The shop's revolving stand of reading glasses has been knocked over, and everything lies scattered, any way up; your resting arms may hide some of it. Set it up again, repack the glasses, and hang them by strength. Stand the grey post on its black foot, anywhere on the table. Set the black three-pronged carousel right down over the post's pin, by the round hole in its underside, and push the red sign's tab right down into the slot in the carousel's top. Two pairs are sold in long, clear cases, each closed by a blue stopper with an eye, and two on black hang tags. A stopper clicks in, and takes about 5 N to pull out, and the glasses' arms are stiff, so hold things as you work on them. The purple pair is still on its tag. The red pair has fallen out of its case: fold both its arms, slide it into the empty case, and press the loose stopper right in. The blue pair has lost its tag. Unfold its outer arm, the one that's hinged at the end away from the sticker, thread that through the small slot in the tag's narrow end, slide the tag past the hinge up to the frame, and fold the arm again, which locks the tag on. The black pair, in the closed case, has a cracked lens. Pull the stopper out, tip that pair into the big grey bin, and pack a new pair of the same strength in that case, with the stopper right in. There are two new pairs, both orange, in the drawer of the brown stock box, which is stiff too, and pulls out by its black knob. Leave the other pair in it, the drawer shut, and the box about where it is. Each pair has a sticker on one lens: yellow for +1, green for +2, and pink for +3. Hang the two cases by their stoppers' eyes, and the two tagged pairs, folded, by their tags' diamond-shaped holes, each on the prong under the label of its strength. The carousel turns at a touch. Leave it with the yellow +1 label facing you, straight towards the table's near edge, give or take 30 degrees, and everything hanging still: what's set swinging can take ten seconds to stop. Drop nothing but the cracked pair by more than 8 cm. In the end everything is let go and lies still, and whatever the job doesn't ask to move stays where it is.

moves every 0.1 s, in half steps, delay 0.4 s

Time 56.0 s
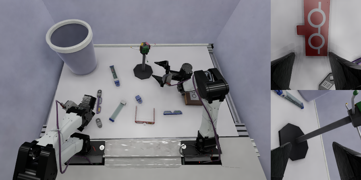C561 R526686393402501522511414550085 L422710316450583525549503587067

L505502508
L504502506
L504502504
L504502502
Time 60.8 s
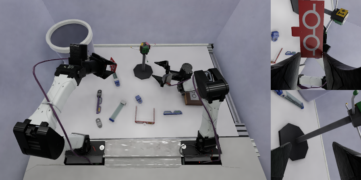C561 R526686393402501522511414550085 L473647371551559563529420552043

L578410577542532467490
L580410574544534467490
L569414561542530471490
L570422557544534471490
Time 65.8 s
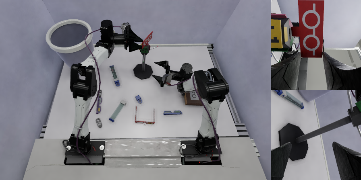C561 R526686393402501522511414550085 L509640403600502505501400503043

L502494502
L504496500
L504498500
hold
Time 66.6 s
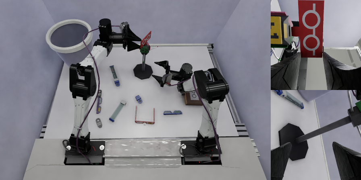C561 R526686393402501522511414550085 L507640403600502504502400504043

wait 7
L498498502502504498490
L496496502502506498490
L494494502500510496490
L494494498498512496490
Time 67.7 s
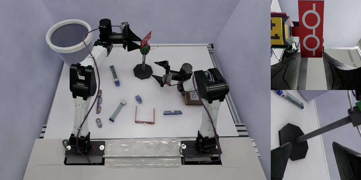C561 R526686393402501522511414550085 L507640403600502504502400503043

L494494494496510496490
L494496494496506498490
L494496494
L494496494
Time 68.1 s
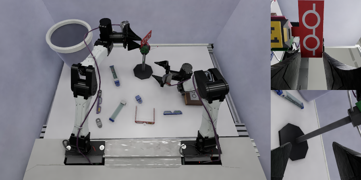C561 R526686393402501522511414550085 L507640404600501502501400501043

L494498496
L494498496
L494498498
L496500498
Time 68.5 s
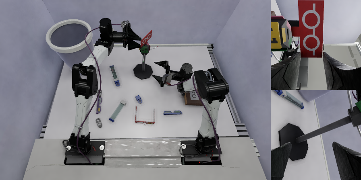C561 R526686393402501522511414550085 L507639404600500499500400501043

hold
hold
hold
hold
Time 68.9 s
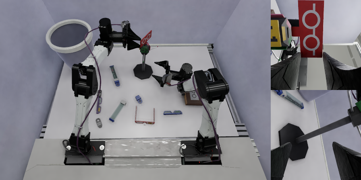C561 R526686393402501522511414550085 L507639404600500499500400502043

L500504496
L500508496
L500504496
L500494496
L500490496
L500488496
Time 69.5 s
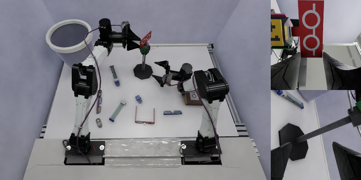C561 R526686393402501522511414550085 L506641404600500499500400504043

L500488496
L500488496
L500488496
L500488496
L500488498
L500488498
L500488498
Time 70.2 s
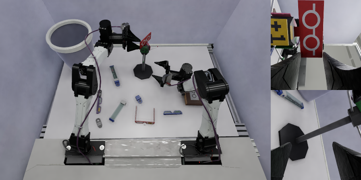C561 R526686393402501522511414550085 L506642404600500499500400504043

L500488498
L500488498
L500490498
L500494498
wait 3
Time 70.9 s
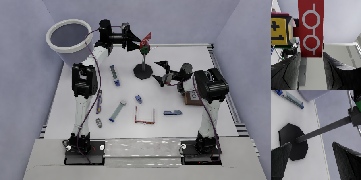C561 R526686393402501522511414550085 L506641403600500499500400503043

hold
L500504502
L500506502
L500508502
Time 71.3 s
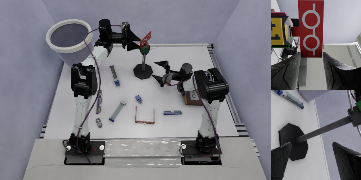C561 R526686393402501522511414550085 L506640403600500499500400503043

L500508502
L500510502
L500510502
L500510502
L500512502
L500512502
L500514502
L500516502
L500518502
L500516502
L500514502
L500512504
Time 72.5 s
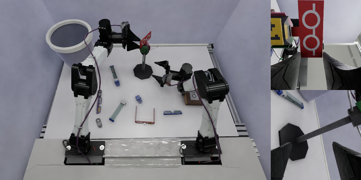C561 R526686393402501522511414550085 L506640403600499499499400502043

L500512504
L500510502
L500510502
L500510502
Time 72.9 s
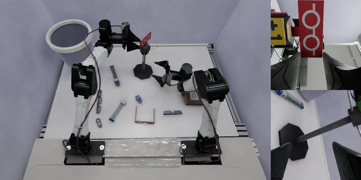C561 R526686393402501522511414550085 L506641403600499499499400502043

L500510502
L500508502
L500508502
L500508502
L500508502
L500506502
L500506502
L500506502
L500506502
L500506502
L502506502
L500506502
L500506502
L500504502
L500506502
L500504502
L502510502
L502514502500502502490
L500512500
L500512500
L500510498504502502490
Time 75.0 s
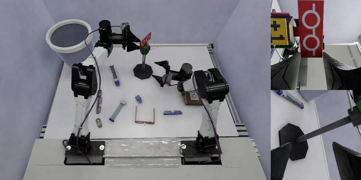C561 R526686393402501522511414550085 L506642403600500499500400503043

L500508498
L500508500
L502506502
L502506502
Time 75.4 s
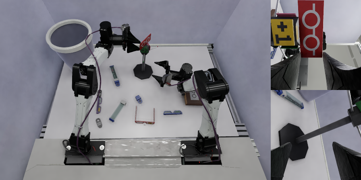C561 R526686393402501522511414550085 L506644404600500498500400501043

L502506502
L502506502
L502506502
L502506502
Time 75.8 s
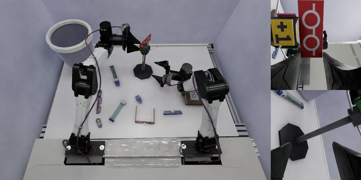C561 R526686393402501522511414550085 L506644403600500497500400499043

L502506502
L502506502
L502504500
L502504502
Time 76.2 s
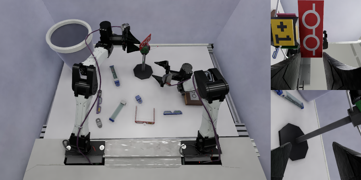C561 R526686393402501522511414550085 L506644403600500497500400498043

L500504502
L500504502
L500504502
L500504500
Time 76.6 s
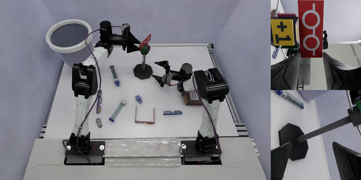C561 R526686393402501522511414550085 L506644403600500497500400498043

L500504500496500500525
L500504502496500500525
L500504500496500500524
L500494498
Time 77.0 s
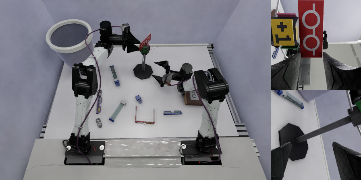C561 R526686393402501522511414550085 L506644403600501497500400499043

L500484498508500497500
L500484498508500497500
L500484498510500497500
L500484496510500497500
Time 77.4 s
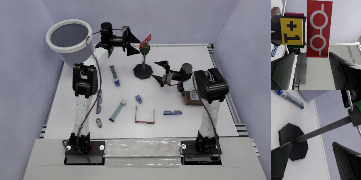C561 R526686393402501522511414550085 L506647404600501497502400505068

L500486496508502497500
L500488496
L500486496
L500490496
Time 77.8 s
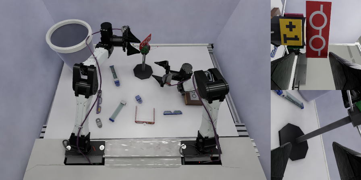C561 R526686393402501522511414550085 L506647404600501498501400504068

L498490498
L498492498
L500492498
L500492498
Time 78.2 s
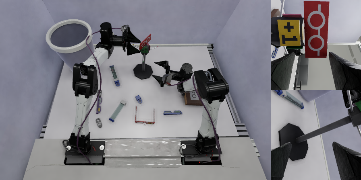C561 R526686393402501522511414550085 L506647404600500498500400502068

L500492498
L500494498
L500492498
L500494498
L498494498
L500494498
L500494498
L500494498
L500494500
L500496500
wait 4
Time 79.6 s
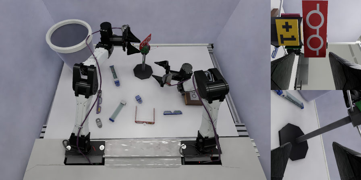C561 R526686393402501522511414550085 L506646404600500497500400501068

R525486508500506500500 L483496491500498500508
R549470516500512500500 L467492482502498502508
R566462521500516500500 L456490477502498502506
R578448522502520500500 L453482455514494505481
R576442519502518500500 L455478435525490510480
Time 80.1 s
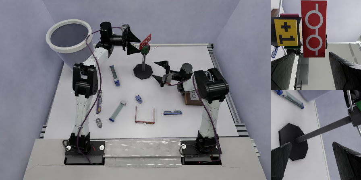C561 R527686393402501522511414550085 L506646404600500497500400501069

R567450513498516500500 L466482422531490512485
R565456513496516500500 L474492414533490516483
R565460513496516500500 L478512413533490518485
R567460513494516500500 L474538414528490520489
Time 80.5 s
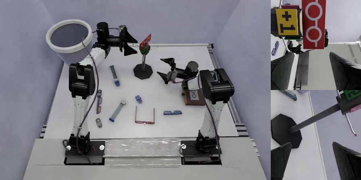C561 R538680398405500531516413547085 L500645399600502499502400500057

R549468509496512500500 L480546441517492517500
R549464511496512500500 L478550441517494517500
R551460512498512500500 L475552438517494519500
R561452518498514500500 L470558418518496521500
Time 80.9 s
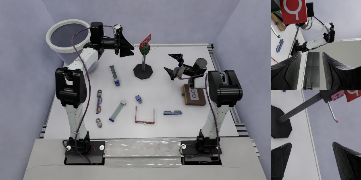C561 R548674401408500540520413545085 L497639385600508503508402483041

R551454516500512500500 L475542434515496517500
R552446520502512500500 L475538434517500515500
R552442520504512500500 L475546432515502517500
R562438524504514500500 L472560418513502519500
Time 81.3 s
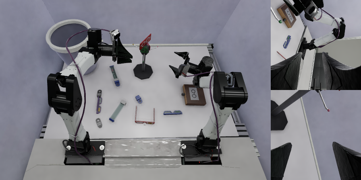C561 R556671403411501546523415547085 L494644375599515506516404476041

R551444518504512500500 L477552433509502515500
R529454512504506500500 L477550429509504515500
R506468504 L475550430511506515500
R498474502 L472562416509506517500
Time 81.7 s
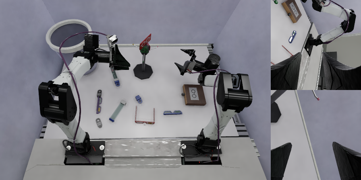C561 R563667405414501551526415546085 L492645366598520507521408467041

R498474502 L475554430505504514500
R498472502 L481556429509508515500
R498474502 L487562429511510517500
R498478500 L489566435507510516500
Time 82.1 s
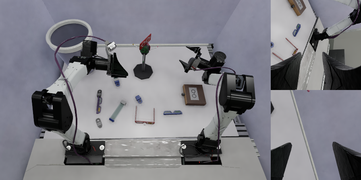C561 R569664407416502555528415545085 L489650354596526506527413459041

R498488500 L504570444508516522500
L519568457512522527500
R500504500 L540574473517530535500
R500506500 L551578488517532541500
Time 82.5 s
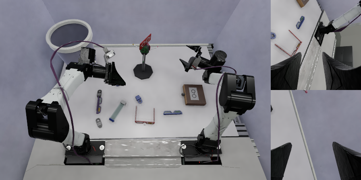C561 R569661407416501554527414543085 L486654345594532506531418453041

R500504500 L563576509519530541500
R500504500 L568576525521528539500
R500504500 L554566522516520531500
R500504500 L556564522518520529500
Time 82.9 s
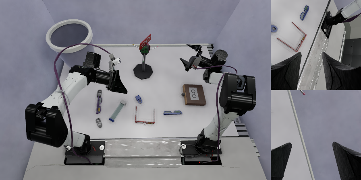C561 R569660407416500554527414543085 L491660339590544498534427441041

L560564520518520529500
L561560518518520527500
R500504500 L569564511520520527500
L569568507520520527500
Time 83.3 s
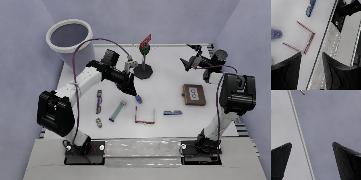C561 R569660407416500554527414543085 L501668342581557491536438430041

L567564509522518524500
L575564509524520522500
L577566506526520522500
L579564506526520520500
